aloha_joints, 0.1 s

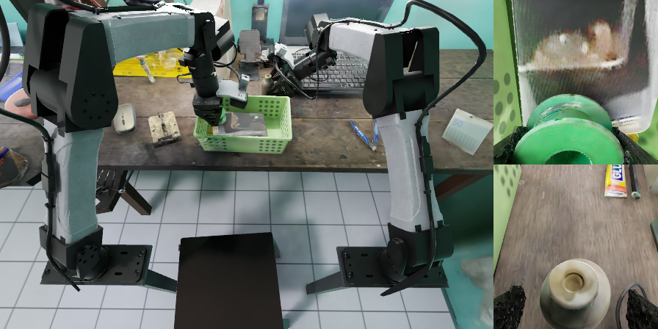R joints 11 147 124 -52 -49 -68, 503 -74 50, 2 78 -63, 100 -5 -3, 70. L joints -29 128 107 -68 5 63, 376 84 59, -2 -9 -100, -100 5 1, 55. Camera -79 -7 551, 52 1 -86, 1 -100 0
[-0.514, 2.227, 1.871, -1.179, 0.084, 1.096, 0.58, 0.200, 2.559, 2.161, -0.899, -0.861, -1.179, 0.74]

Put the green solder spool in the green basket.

[-0.513, 2.227, 1.871, -1.179, 0.084, 1.096, 0.15, 0.199, 2.561, 2.172, -0.910, -0.863, -1.186, 0.74]
